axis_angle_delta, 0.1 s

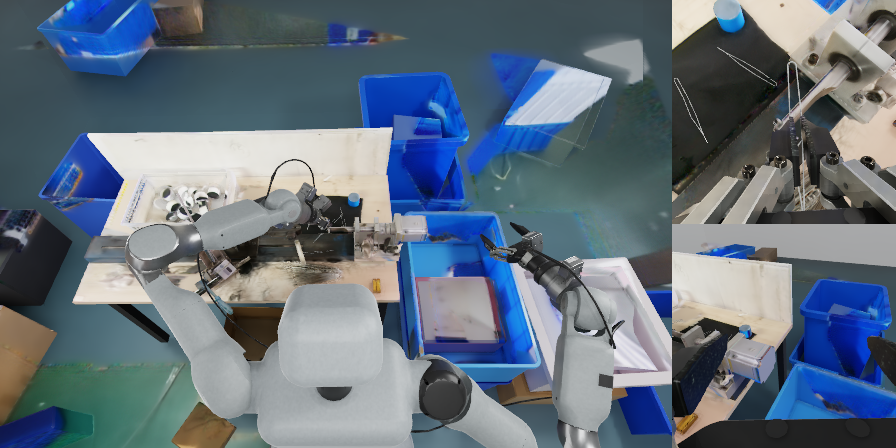R 417 -446 388, 88 39 -26, 40 -92 -2, 100. L 574 27 192, 34 -39 -85, -68 -73 6, 5. Camera -157 -23 1263, 56 2 -83, 0 -100 -3

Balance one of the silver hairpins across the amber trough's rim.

left position: -6.1 -2.5 -1.4; rotation: 0.17 -0.03 -0.98 12.1; gripper: 0.3
